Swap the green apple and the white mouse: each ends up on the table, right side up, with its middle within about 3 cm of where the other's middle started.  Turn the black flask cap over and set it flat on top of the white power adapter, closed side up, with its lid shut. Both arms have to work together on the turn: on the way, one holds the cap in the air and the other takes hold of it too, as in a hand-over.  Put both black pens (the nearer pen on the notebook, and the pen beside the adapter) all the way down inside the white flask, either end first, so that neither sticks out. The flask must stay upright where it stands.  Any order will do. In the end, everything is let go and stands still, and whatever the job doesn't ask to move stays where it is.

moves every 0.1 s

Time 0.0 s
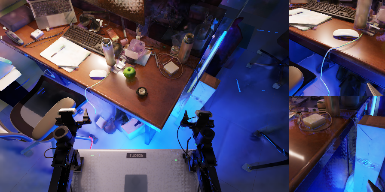C560 R568695343502524597599513495088 L415691343497522598600497504088

R494497514497499500500 L496500515496496496500
R487495528495499499500 L491500530492493493500
R480482545497498499500 L486491548492488489500
R477475556498499500500 L483486560493485487500
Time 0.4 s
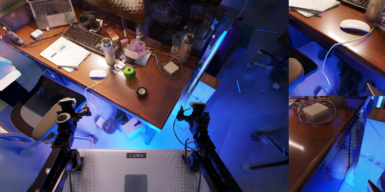C560 R563696354500536593599510496088 L411694355489539592598490516088

R474478562496498500488 L481489566491481487488
R473484562494498499488 L481494566490481487488
R473490561492497499478 L481499564489480488478
R472495560491497498484 L481505561487480488483
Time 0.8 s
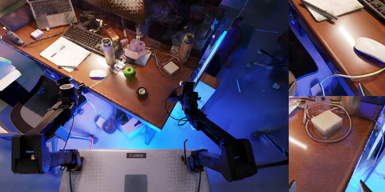C560 R553691378497545589600508499066 L404692381476554581589479540066

R472501558490497498471 L480508560486479490478
R472505557489497498479 L480510558486479491485
R473509557488497497476 L480512556486478493486
R472511556488496497486 L480513555487478494492
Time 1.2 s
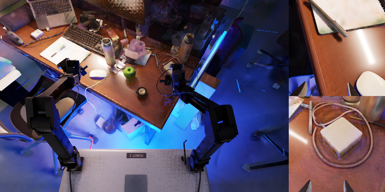C560 R542694402496557582600504502033 L397695406464569563573479565044

R471514554488495497486 L481513552487479495494
R471516553488495497492 L481513547488481496500
R472517550489495497494 L484511532490485498500
R474518546489495497500 L488509520492488499500
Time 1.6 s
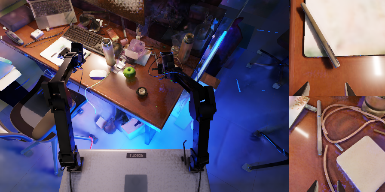C560 R533699422495567574600501505021 L392700424457577547558484580040

R480514534491496498500 L493504507494493500500
R485511523492497498500 L497502499497496500500
R492504510495498499500 L498499496
R495501500 L498497498
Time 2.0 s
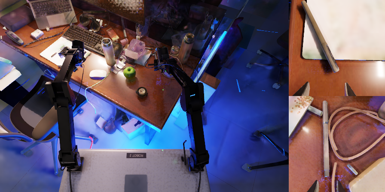C560 R528705433495574567600500508021 L391701426455579541554487583040

R497498497 L497497498
R497496499 L497497498
R497496499 L498497499
R497496499 L499497499
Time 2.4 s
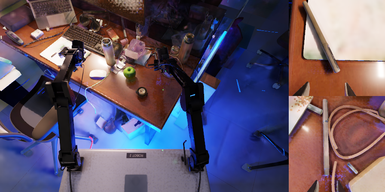C560 R528705433495574567600500508021 L391701426455579541553487584040

R497496499 L499498499
R497496499 L499499498
R497496499 L499499499
R497496499 L499498499
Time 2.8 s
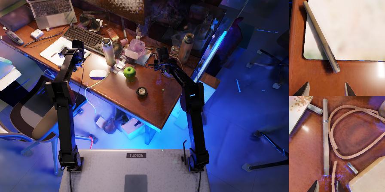C560 R528705433495574567600500508021 L391701426455579541553487584040

R497496499 L499497499
R497496499 L499497499
R497496499 L499497499
R497496499 L499498499
R497496499 L499497499
R497496499 L499498499
R497496499 L499498500
R497496499 L499498499
R497496499 L499498499
R497496499 L499498499
R498496500 L499498500
R499496500 L499497500
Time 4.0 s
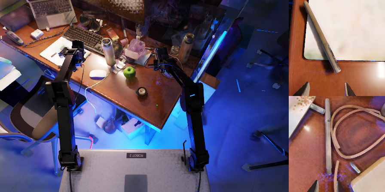C560 R527705433494574567600500509021 L391701426455579541553487584040

R500497500 L499497500
L499498499
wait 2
L499498499
L499498499
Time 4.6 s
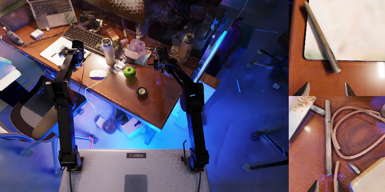C560 R527704433494574567600500509021 L391701426455579541553487584040

L499498500
L500497500
L500497500
R499506507501500500500 L500497500
R497511514 L500498500
R496516520502500500500 L500498500
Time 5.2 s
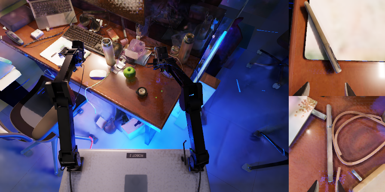C560 R526705436494573568600500509021 L390701426454579541553488584040

R497520519 L500497500
R498518519502500500500 L495503505501499500500
R498516519 L491509510503499499500
R499510512 L487516513503498498500
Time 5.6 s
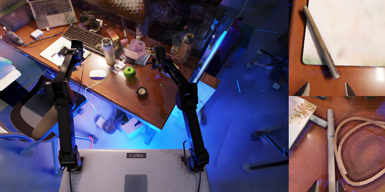C560 R524711443493571570600500510021 L388702428454578542552485584040

R501507504 L488519514503499497500
R502509501 L493518513503499497500
R502513501 L496516512503500497500
R501516502 L500516509502500498500
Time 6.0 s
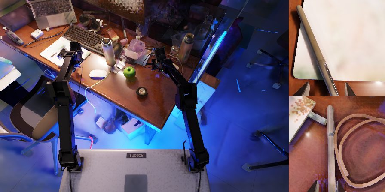C560 R524713443493572569600500510021 L385709432455578543550482585040

R501516502 L502516506
R502517502 L503515505
R502518502 L504516504
R501513502 L503514503
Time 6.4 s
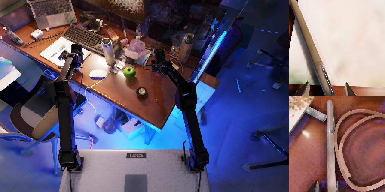C560 R524716443493571570600500510021 L384712433455578543549481585040

R502511500 L502511502
R502512499499501499480 L502506501500501499460
R502512498498501499480 L502505501500501499460
R503512497497501499492 L502504501500501499475
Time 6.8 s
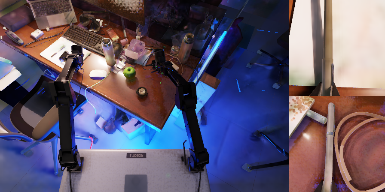C560 R524716444493569572600500510008 L384714433455578543549481585011

R502512497497500499493 L503503502500501499490
R502512497497500499493 L503503501500501499490
R502512497497500499493 L503502501500501499490
R503499496 L504491496
R503487494497501499493 L505480491
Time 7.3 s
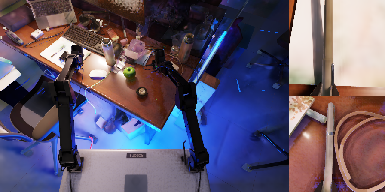C560 R524716443493571570600500510008 L385713432455578543549482585010

R505474488 L506465485
R506461484 L506457482
R505461484 L507462481
R504470485 L507471483
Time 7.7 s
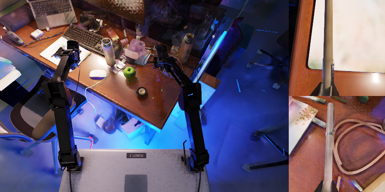C560 R526702438493571570600500510008 L386699425455578544549480585010

R503488491 L505486490
R502497496 L503495496
R501502499 L502501499
L502501499
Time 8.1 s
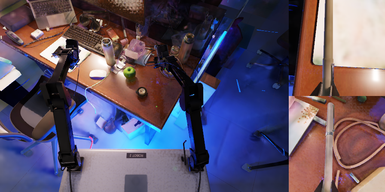C560 R526701436493572569600499510008 L386696424455578544549481585010

L502501499
hold
L502499501
L502498501
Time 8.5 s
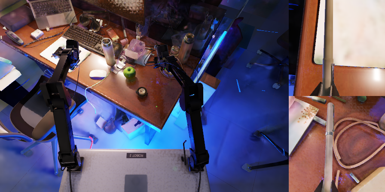C560 R526701436494572569600499510008 L386697423455579543549482585010

L502497501
L502497501
L502497501
L502498501
L502497501
L502497501
L502498501
L502497501
L502497501
L502498501
L502497501
L502497501
L502498501
L502497501
L502497501
L502498501
L502498501
L508483499505497495490
L515469498510494489490
L524451496515491482490
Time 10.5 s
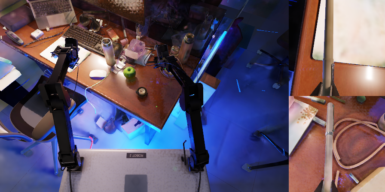C560 R527700436494571570600499509008 L389690422459579546543472586010

L529441495518489477490
L533438493519487473490
L534440492519486470490
L537442492518486467490
